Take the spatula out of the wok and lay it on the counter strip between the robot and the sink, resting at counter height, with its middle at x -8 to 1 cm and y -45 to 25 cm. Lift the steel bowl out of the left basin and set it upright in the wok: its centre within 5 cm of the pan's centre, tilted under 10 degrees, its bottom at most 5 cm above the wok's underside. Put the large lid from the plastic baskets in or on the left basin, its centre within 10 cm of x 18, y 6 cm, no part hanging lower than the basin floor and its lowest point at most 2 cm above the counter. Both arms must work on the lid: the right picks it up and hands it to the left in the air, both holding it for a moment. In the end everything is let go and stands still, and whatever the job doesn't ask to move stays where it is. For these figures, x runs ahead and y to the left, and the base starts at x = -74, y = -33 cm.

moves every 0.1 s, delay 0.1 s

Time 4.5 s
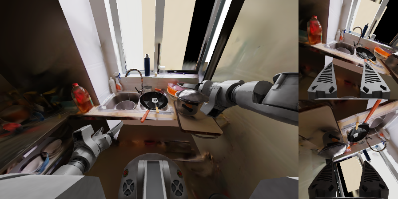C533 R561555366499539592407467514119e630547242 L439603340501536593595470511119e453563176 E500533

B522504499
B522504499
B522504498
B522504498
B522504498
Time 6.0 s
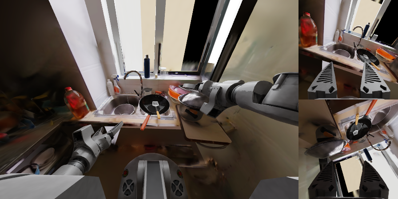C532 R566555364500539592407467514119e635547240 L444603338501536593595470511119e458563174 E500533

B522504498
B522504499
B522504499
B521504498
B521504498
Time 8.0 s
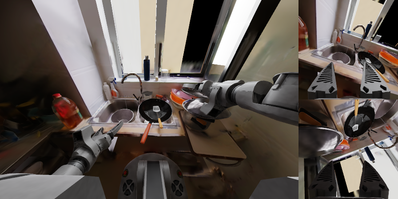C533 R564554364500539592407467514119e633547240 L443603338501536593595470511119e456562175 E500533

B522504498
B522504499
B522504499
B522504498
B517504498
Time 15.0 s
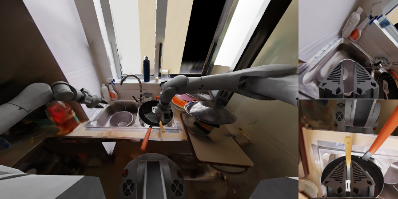C534 R516635365498597524401501489017e592539311 L396617398513575564578452541044e372547262 E500533

R476465502509481503490
R467475497507475503490
R461480495505472503490
R457481494504472502490
R457482494505472502490
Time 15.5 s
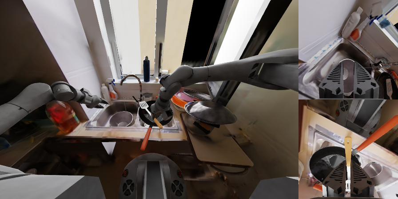C534 R503623364484594531410499456017e594530311 L396617398513575564578452541044e372547262 E500533

R456487492504472502490
R457492489503472502490e479509510
R455502486502471501490e474518511
R456516479500471500490
R454521476499472500490 L500507498499502501500
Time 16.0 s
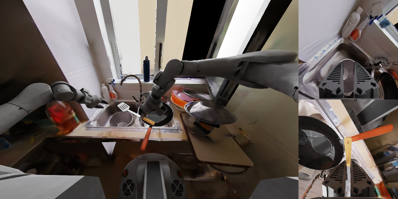C534 R478618360465591524448502415017e582532317 L396617398513575564578452541044e373547262 E500533

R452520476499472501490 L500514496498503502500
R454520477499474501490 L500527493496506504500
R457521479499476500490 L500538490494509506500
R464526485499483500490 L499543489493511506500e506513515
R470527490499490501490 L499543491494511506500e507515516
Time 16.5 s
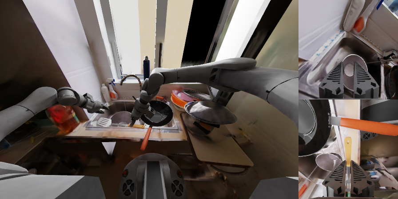C534 R457629351458591505490501400017e566537320 L394632394512582557586462536044e374549265 E500533

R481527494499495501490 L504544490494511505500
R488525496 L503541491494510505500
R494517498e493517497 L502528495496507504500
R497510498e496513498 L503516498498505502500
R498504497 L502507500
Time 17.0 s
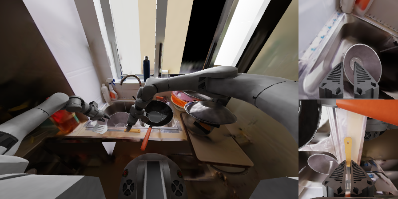C534 R451640349457590502497501400017e559543320 L394653389512588546594475524044e377554272 E500533

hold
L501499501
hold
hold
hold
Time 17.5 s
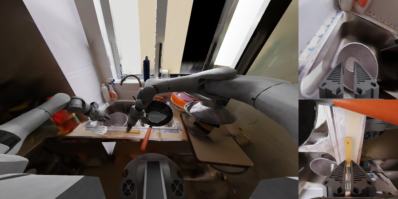C534 R450641349457590501497500400017e559545320 L394654389512588545594475523044e377554273 E500533

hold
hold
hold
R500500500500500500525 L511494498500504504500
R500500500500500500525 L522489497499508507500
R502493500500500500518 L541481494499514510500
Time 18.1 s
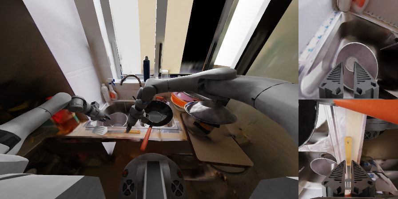C534 R450641349457590501497500400031e559544320 L396653388510589544596479520044e377554274 E500533

R504487500 L553474494500518513500
R508472500 L560483494501521515500
R512461501 L559494495501521515500e510501523
R521456507502503498500 L557508496500520515500e515504528
R529456512503506496500 L554511501501519514500
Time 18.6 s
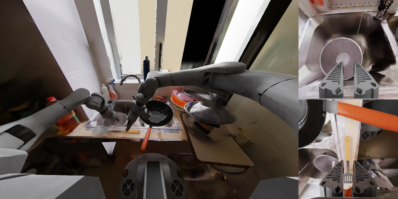C534 R452632348457590501497500400040e562540320 L418650382502591540600502491044e380555280 E500533

R544460521505512493500 L542518507502514510500
R555463528506516490500 L530524510501509506500
R561466531506517488505 L515524510500504502500e511499516
R561465532506518488505 L506521511e506493512
R562464534507519489500e512456494 L496507517
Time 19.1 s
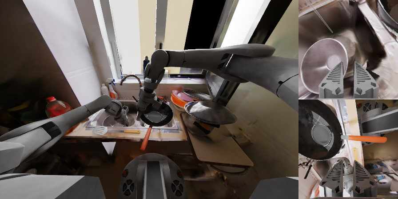C534 R477611358473595516473508404043e569525320 L436663383496591541593518469044e390561291 E500533

R562463535508518489500e511448491 L498505511
R560459538509519489500 L501502505501499499460
R558458537508519489500 L501499503501499499460
R559462537508518489505 L501499502501500499476e498492503
R561466535508517488505 L501499502500500499489e498491504
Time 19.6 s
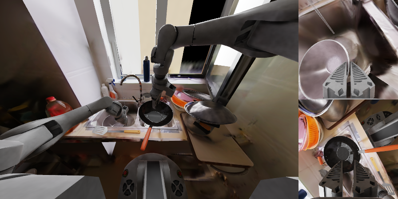C534 R509596372501596529447525419045e572505316 L435665387495591542594519470011e391560293 E500533

R563478535508515487500e492470490 L501497502500499499489
R563487536508514486500e489480494 L502498501500499499489
R560494537508513486500 L502501498
R561499537508512486500 L502501498
R562503535507512486500 L502501498
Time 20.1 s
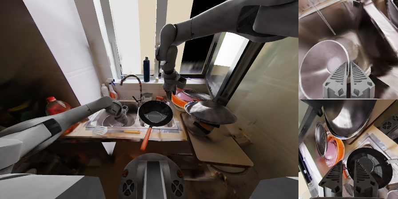C534 R542589389533587537438549439048e568496314 L434664388495590543594519471011e390558294 E500533

R563506534506513486500 L502501499e499492503
R561507532505512486500 L502501499e499492504
R560507530505511486500 L500497502
R544507521504509490500e482522507 L500498501
R529507512502506494500e484514504
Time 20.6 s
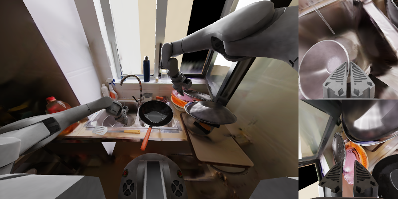C534 R573591405559573535441569458048e561507319 L435665387496591542594518471011e390556295 E500533

R510501509502502497500
R503501503
hold
R503500500
R503500500
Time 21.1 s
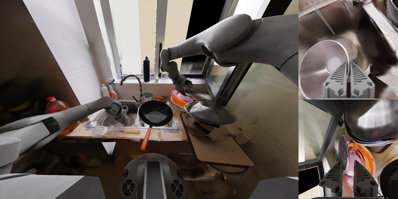C534 R577591408563570534442572461048e557510319 L435665387496591542594518471011e390556295 E500533

R503500500
hold
hold
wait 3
L500495500500503500490
L500490500500505501490
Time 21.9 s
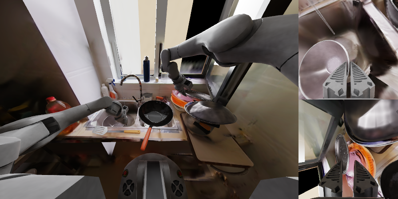C534 R578592407564569534442572461048e557510319 L435664387496591542594518470011e389555294 E500533

L498476499501510502490
L495464498501514502490
L489451495502517503490
L486442493503518503490
L488438491504519504491
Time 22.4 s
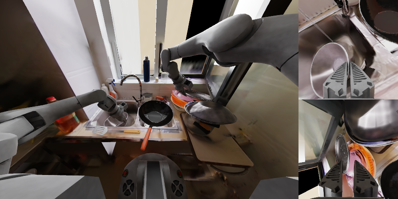C534 R578592407564569534442572461048e557510319 L436650383506591541584517449009e384545290 E500533

L491437490504519505491
L503438490506521505491
L513440491508523506491e489465478
L521442489509524506491
L527437494511525506491
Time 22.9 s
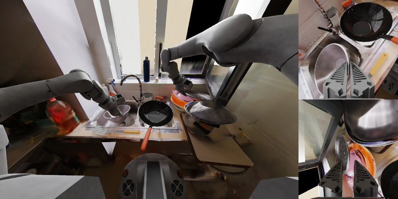C534 R578592407564569534442572461048e557510319 L440623374517589542557526422009e376528280 E500533

L530448497511525505491
L533458498510525504491
L536475504510526503491
L539488510510527503491
L542497511509527502491
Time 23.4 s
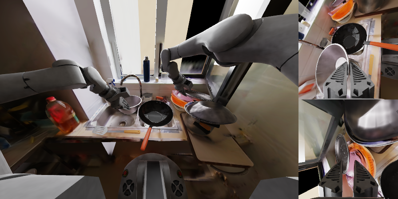C534 R578592407564569534442572461048e557510319 L458604372532584545515542411009e374521275 E500533

L543499512509526502491
L544502511509527502491
L544502511509527501491e509522523
L541506511508525501491e511525524
L539517507506523501491
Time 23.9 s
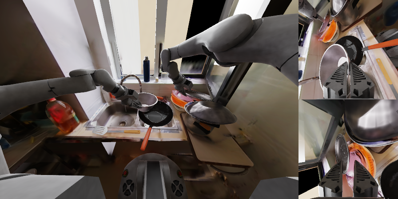C534 R578592407564569534442572461048e557510319 L477603376548579539476554420009e377526283 E500533

L533526507505518501491
L526533509505513501491
L521539508504509500491
L518540507503507500491
L513531506502504500491
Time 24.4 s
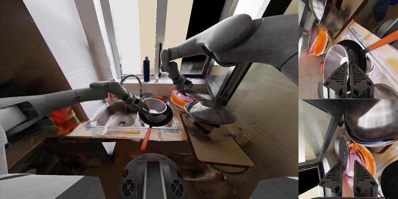C534 R578592407564569534442572461048e557510319 L492619378556577529453559434009e384537294 E500533

L510519505501503500491e508517506
L505508505e504511502
L503503502
L500499503
L500499504
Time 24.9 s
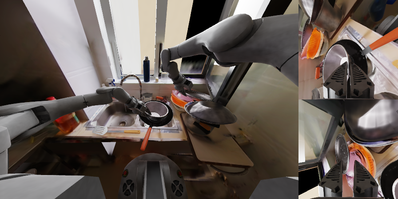C534 R578592407564569534442572461048e557510319 L496629379558577526450559437009e387543297 E500533

L500498504
L500498504
L500498503
L500498503
L500499502
hold
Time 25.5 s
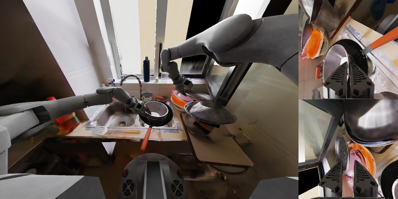C534 R578592407564569534442572461048e557510319 L496628379557577527450559437009e387543297 E500533

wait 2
L502505501504500497491
L503511501507501495491
L501520497508501494491
L502525496508501494491
L500523494504501497491
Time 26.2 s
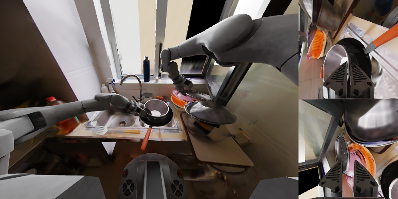C534 R578592407564569534442572461048e557510319 L497630382563570534454569444009e386546294 E500533

L498517495
L498509498
L500504498
L500502498
L500502498
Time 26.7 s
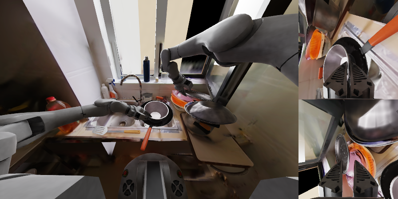C534 R578592407564569534442572461048e558510320 L497637381565567536455572447009e385549292 E500533

L500502498
L500502498
L500502498
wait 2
R505506502 L500501499499500500527
R510511504 L500501499500500500527
R516522506499499500500 L497497498500500500521
R520529507 L493493497500500500505
R517528505e501511502 L486485493
R514523505e497508501 L481477490
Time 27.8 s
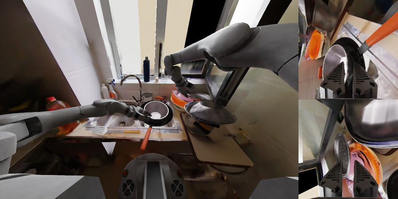C534 R586599411564569534443572461048e560514320 L495636379565567536455572447034e384547291 E500533

R506513507 L477475489
R504509504 L477475489
R502506501499500499460 L482481492
R501504500499500499460e493498500 L488486495
R500503498499500500471e495495499 L494491498
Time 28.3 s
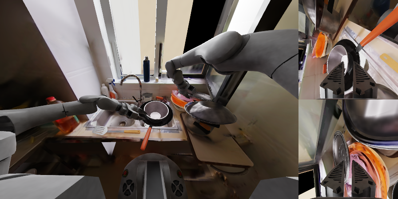C534 R590604412564569534443572460020e560516321 L486626374565567536455572447034e378540283 E500533

R496497502500499500489 L498495500
R497497502500499500489 L501496500
R499497502501499499489 L501496500
L501497501
L500497502
